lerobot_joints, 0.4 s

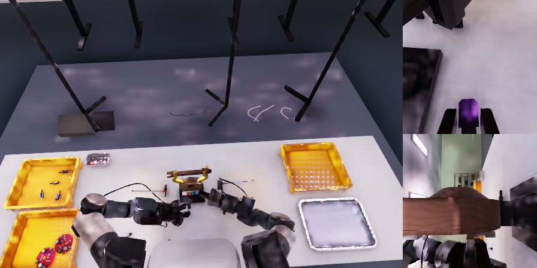R joints -42 -35 59 -55 172 53 -153, 361 -31 112, 40 92 0, 0 0 -100, 8. L joints -70 58 -100 -99 -25 -1 16, 279 48 53, 12 -71 -69, -99 -13 -4, 22. Camera -98 -22 1317, 57 -2 -82, -5 -100 -1
{"right_j1.pos": -42.2, "right_j2.pos": -35.2, "right_j3.pos": 58.8, "right_j4.pos": -55.3, "right_j5.pos": 172.2, "right_j6.pos": 53.3, "right_j7.pos": -152.6, "right_grip.pos": 17, "left_j1.pos": -70.3, "left_j2.pos": 58.4, "left_j3.pos": -100.0, "left_j4.pos": -98.5, "left_j5.pos": -25.2, "left_j6.pos": -1.0, "left_j7.pos": 16.3, "left_grip.pos": 48}

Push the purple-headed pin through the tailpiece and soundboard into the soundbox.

{"right_j1.pos": -42.2, "right_j2.pos": -35.2, "right_j3.pos": 58.8, "right_j4.pos": -55.3, "right_j5.pos": 172.2, "right_j6.pos": 53.3, "right_j7.pos": -152.6, "right_grip.pos": 0, "left_j1.pos": -54.4, "left_j2.pos": 56.2, "left_j3.pos": -91.4, "left_j4.pos": -113.3, "left_j5.pos": -29.9, "left_j6.pos": 34.6, "left_j7.pos": 8.8, "left_grip.pos": 0}
